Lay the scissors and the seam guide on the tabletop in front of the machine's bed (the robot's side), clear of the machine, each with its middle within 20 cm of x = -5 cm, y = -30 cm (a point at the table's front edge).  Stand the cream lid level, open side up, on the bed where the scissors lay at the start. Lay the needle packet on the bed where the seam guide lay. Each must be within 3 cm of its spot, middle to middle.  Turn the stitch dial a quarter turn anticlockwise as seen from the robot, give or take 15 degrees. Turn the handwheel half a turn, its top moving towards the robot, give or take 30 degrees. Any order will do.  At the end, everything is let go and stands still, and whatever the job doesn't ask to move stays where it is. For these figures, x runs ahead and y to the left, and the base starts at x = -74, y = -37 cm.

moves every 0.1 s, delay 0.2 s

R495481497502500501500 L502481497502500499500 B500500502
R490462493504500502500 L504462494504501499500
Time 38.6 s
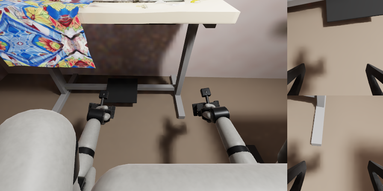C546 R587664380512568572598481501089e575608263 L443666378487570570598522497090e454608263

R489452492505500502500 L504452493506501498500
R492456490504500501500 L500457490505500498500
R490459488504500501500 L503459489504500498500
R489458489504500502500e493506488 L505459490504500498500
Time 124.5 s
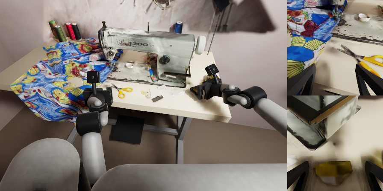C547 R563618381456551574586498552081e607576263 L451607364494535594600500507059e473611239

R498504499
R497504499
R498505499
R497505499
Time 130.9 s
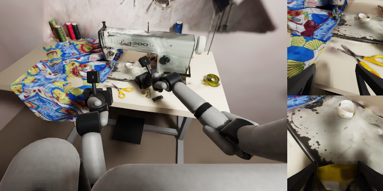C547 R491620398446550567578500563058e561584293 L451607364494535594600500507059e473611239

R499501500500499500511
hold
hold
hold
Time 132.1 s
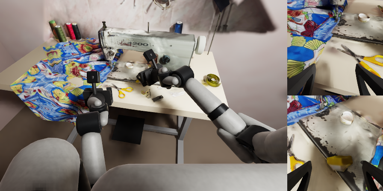C547 R497605388443549566576500565073e572586288 L451607364494535594600500507059e473611239

R504496494
R502501498
hold
R500499498
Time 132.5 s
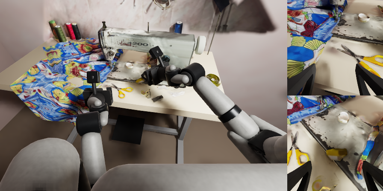C547 R502600384444549566576499565073e578586285 L451607364494535594600500507059e473611239

R500499498
hold
R500498499
R500497500
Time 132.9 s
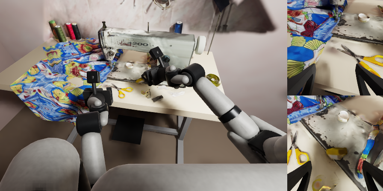C547 R502601384444549566576500564073e578586285 L451607364494535594600500507059e473611239

R500498500
hold
hold
hold
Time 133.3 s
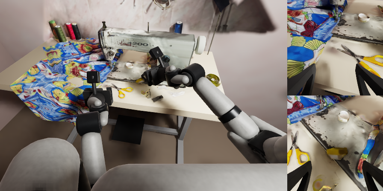C547 R502601384444549567576500564073e578586285 L451607364494535594600500507059e473611239

hold
hold
hold
hold
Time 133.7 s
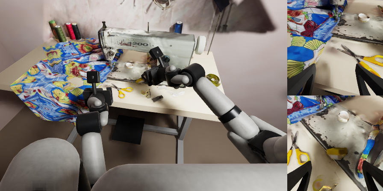C547 R502601384444549567577500564073e578586285 L451607364494535594600500507059e473611239

hold
hold
hold
hold
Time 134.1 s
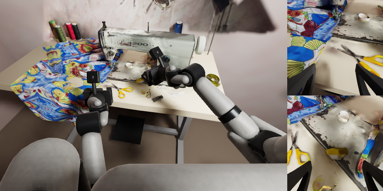C547 R502601384444549567577500564073e578586285 L451607364494535594600500507059e473611239

hold
hold
hold
hold
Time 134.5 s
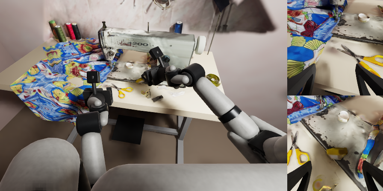C547 R502601384444549567577500564073e578586285 L451607364494535594600500507059e473611239

done
